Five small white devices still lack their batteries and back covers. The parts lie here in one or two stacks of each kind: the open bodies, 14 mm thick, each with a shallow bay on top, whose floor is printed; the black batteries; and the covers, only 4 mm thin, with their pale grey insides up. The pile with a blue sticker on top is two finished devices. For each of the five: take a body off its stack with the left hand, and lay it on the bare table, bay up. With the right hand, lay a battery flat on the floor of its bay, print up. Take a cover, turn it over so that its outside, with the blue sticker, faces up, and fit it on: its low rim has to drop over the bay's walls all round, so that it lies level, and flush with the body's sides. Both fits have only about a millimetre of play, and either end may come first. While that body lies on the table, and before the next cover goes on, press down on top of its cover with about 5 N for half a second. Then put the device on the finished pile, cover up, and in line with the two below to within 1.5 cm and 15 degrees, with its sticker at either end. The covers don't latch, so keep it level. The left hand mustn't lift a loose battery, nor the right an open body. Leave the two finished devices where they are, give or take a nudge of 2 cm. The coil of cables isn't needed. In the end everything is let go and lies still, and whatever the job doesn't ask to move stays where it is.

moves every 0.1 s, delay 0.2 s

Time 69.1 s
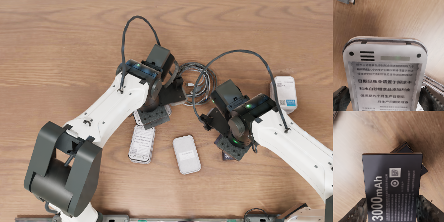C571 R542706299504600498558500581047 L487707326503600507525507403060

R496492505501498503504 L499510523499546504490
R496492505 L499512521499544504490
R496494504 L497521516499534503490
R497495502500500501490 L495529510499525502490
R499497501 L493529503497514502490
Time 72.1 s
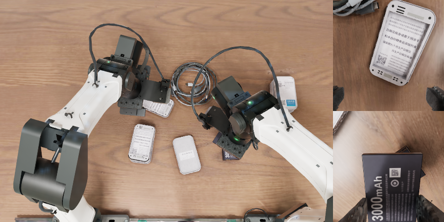C571 R541704300501600498556501583047 L479707337526593527498528404075

R487498512501499500504 L493461489506475457500
R474497523502497499500 L492460488506478456500
R457496539503495499500 L491458488506482454500
R447496546504494498490 L490457486507485453500
R444496551505494498490 L487454484507490452500
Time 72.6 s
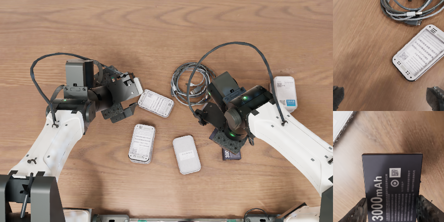C571 R535704306500600499554501584047 L469696336551566555547533418075

R444497551505494497504 L485452481507495451500
R444497552505494497500 L481448478506503452500
R444498552506494496500 L478446474505511453500
R445502548506494497490 L481452474500517462500
R447507544506494497490 L487470473489521470500
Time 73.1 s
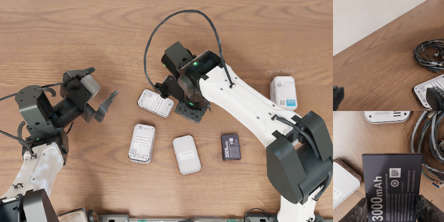C571 R511701326501600503546497589047 L455675336564514576572524435075

R458518526505496497504 L499484478486518480500
R468528512504497497500 L505490485489514487500
R479529501502498497500 L507491492494509493500
R482526502502500498490 L503494497495505496500
R487519503502501498490 L502494498497503497500
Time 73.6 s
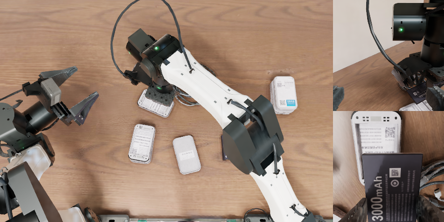C571 R496707335503600505540494592047 L451669330577500564564502423075

R491515503502501498504 L501492499
R492510505503500499500 L500492500
R493508505503500499500 L499496501
R495508504503500498490 L499496502
R495507504502500498490 L499497501
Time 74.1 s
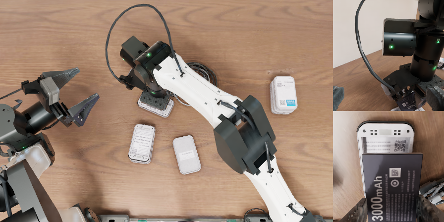C571 R493710334503600505540494591047 L452668329579500562562498421075

R495507504502500498504 L500499501
R495507504
R497507502
R498504502501500499490
R498501502
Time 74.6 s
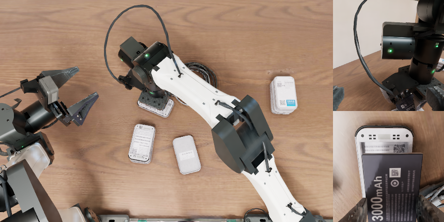C571 R493712335505600506540493591047 L452667329579500562562498421075

R499499502501500501504
hold
hold
R501500499500500500490
hold
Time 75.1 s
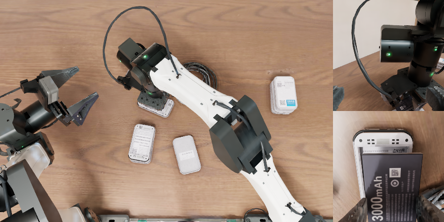C571 R492712336504600507540491591047 L452667329579500562562498421075

R501504498499500499504
R501508497
R501510496498501498500
R501513495498501498490
R502514495497501497490
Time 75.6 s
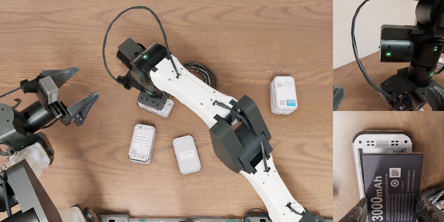C571 R492712336504600508540491591047 L452667329579500562562498421075

R502513495497500497504
R503511496498500498500
R502507497
R502505497499500498490
R503505496
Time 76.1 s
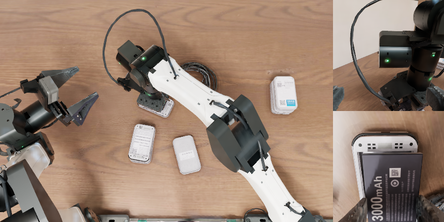C571 R491715336505600507541492591047 L452667329579500562562498421075

R502505497498500498504
R502505497
R502504497
R501502499499500500490
hold
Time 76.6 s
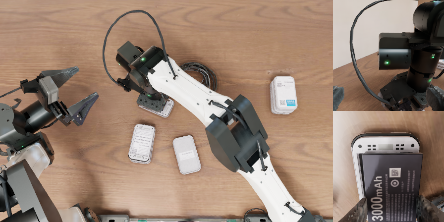C571 R492716335506600507541492591047 L452667329579500562562499421075

R501501499499500500504
hold
R498501497
R496501496500500500490
R495501495
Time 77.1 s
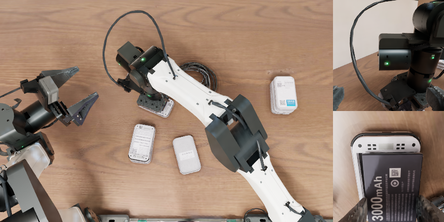C571 R492716335506600506541492591047 L452667329579500562562499421075

R495500495500500500504
R497500497
hold
R499500500500501501490
hold
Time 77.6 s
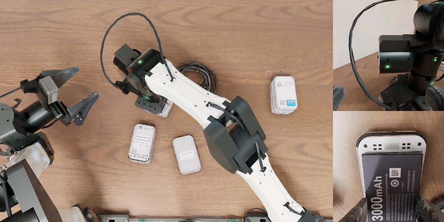C571 R490716334506600506541492591047 L452667329579500562562499421075

R499500500500500500516
R500500499500500500516
R499500500500500501511
hold
hold
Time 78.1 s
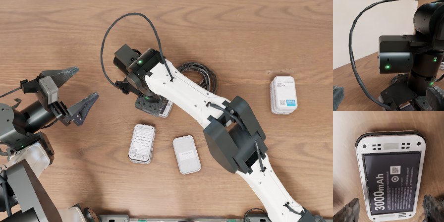C571 R490716334506600506541492591062 L452667329579500562562499421075

hold
hold
hold
hold
hold
R500498501
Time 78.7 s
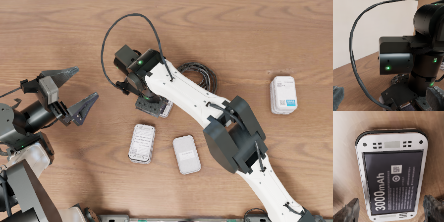C571 R491717333507600505541492591062 L452667329579500562562499421075

R499498501
R500498501
R499498501
R499498501
R499498501
R499498501
R499498501
hold
R498489502502500502500
R497480503504500503500
R496469504506500505500
R495459506507500507500
R502456492506508508512
R510459477504517509512
R521471456501529510506
R525481443499538511500
R529487434496544511500
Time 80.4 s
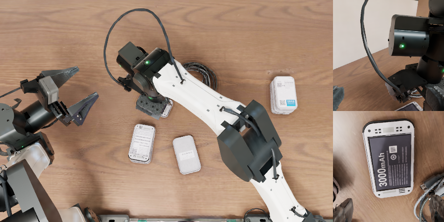C571 R494706328500599511553491585073 L452667329579500562562499421075

R530489434495547511500
R529492437494547511500
R528494440494547511500
R518508458495537509500
R510522474497527506500
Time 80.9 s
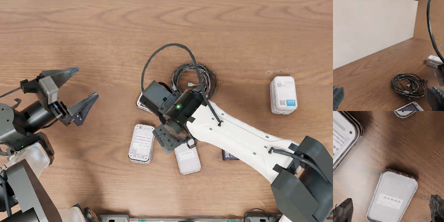C571 R507703301494600507588502547073 L452667329579500562562499421075

R506527487496516500500
R509524490495509495500
R504516496497504496500
R504516496497502496500
R503512497498501497500
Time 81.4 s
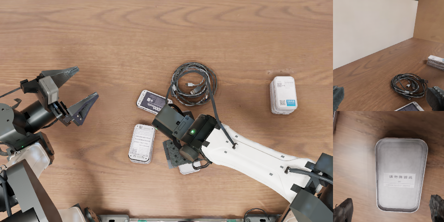C571 R510710294492600505596506526073 L452667329579500562562499421075

R502509497499501497500
R502507498
R502507498
R502506498
R502506498
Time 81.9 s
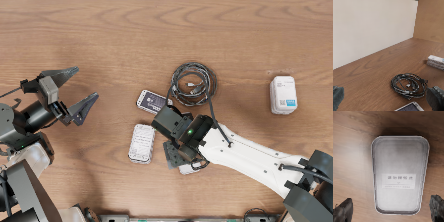C571 R510711294493600504597506525073 L452667329579500562562499421075

R502505499
R502504499
R502503500
hold
hold
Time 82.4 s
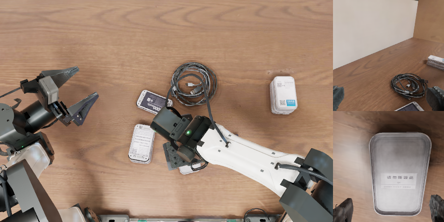C571 R511712293494600503597505524073 L452667329579500562562499421075

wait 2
R502507500499500498500
R503514499497500496500
R505517498496500495500
R505515498497500496500
R503508499498500498500
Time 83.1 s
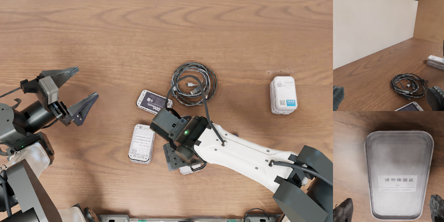C571 R512716292498600500597502524073 L452667329579500562562499421075

R502505500
R501503500499500499500
R501502500
hold
hold
